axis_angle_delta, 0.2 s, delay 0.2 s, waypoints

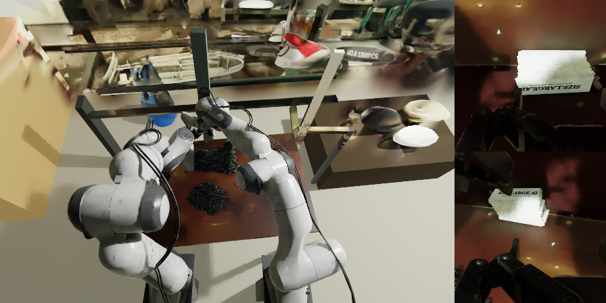R 560 271 118, -51 70 -50, 86 45 -25, 88. L 420 324 135, -4 45 -89, -100 -9 0, 87. Camera -111 11 1247, 51 0 -86, 1 -100 1

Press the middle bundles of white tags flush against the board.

right position: 0.1 0.0 0.0; rotation: 0.34 -0.72 -0.61 0.8
left position: -0.1 0.1 0.0; gripper: 8.8
